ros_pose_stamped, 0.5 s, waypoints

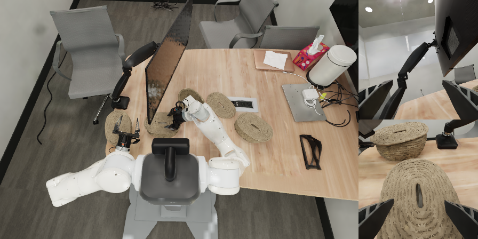R 380 43 127, 9 71 -70, 99 -14 -1, 79. L 348 257 206, 92 -18 36, -8 -96 -26, 79. Camera -160 -29 1204, 46 0 -89, 3 -100 1
right_pose: {position: {x: 0.3800, y: 0.0427, z: 0.1269}, orientation: {x: -0.696, y: -0.605, z: -0.288, w: 0.256}}
right_gripper: {position: 0.0787}
left_pose: {position: {x: 0.3481, y: 0.2574, z: 0.2057}, orientation: {x: -0.548, y: 0.134, z: -0.825, w: 0.040}}
left_gripper: {position: 0.0794}

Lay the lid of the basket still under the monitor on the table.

right_pose: {position: {x: 0.3488, y: 0.0682, z: 0.1221}, orientation: {x: -0.661, y: -0.644, z: -0.276, w: 0.270}}
right_gripper: {position: 0.0791}
